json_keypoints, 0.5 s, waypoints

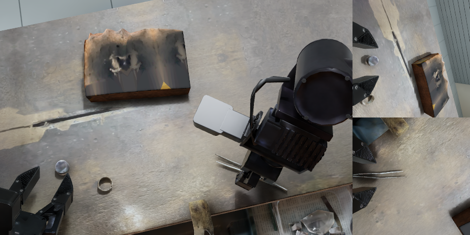R 305 -129 55, 4 6 -100, 86 -50 0, 41. L 307 224 69, 73 -24 -64, -31 -95 0, 49. Camera 143 16 971, 28 -2 -96, -8 -100 0
{"right": {"points": [300.6, -136.0, 175.0, 278.4, -113.3, 55.3, 331.4, -144.1, 55.3]}, "left": {"points": [219.5, 252.7, 146.3, 296.4, 191.2, 69.5, 317.7, 257.0, 69.2]}}

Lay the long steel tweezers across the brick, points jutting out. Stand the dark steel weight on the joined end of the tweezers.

{"right": {"points": [302.1, -135.5, 137.0, 284.3, -115.1, 17.3, 328.7, -141.4, 17.3]}, "left": {"points": [246.6, 246.2, 97.5, 324.2, 187.6, 20.3, 343.8, 248.1, 20.2]}}
